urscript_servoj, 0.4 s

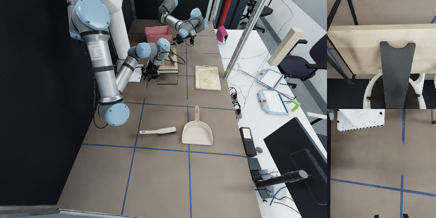R joints 47 -78 137 -138 138 -54, 258 -368 276, -43 -2 -90, 90 3 -43, 36. L joints -51 -158 -60 -3 -149 14, 445 153 273, -85 -3 -52, 4 -100 0, 63. Camera 438 -1128 1014, -4 56 -83, 100 7 -1
servoj([0.8187, -1.3661, 2.3944, -2.4126, 2.4041, -0.9435]) # right
rq_move(150) # right
servoj([-0.8869, -2.7575, -1.0534, -0.0472, -2.6033, 0.2403]) # left
rq_move(71) # left

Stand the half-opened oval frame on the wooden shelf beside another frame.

rq_move(149) # right
servoj([-1.0285, -2.6315, -1.1738, 0.0733, -2.4906, 0.3935]) # left
rq_move(69) # left
